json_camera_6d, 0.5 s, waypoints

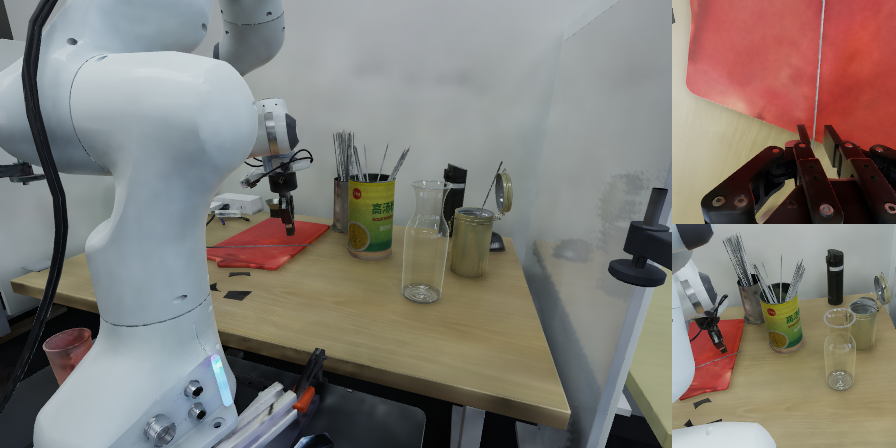R -129 16 987, 10 95 31, -4 -31 95, 20. Camera 386, 0 -95 -31
{"arm": {"position": [-0.129, 0.016, 0.987], "rotation": [-0.994, 0.104, -0.013, -0.044, -0.308, 0.950], "gripper": 0.020}}

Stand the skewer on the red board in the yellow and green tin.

{"arm": {"position": [-0.118, 0.040, 1.000], "rotation": [-1.000, 0.010, -0.029, -0.030, -0.307, 0.951], "gripper": 0.019}}
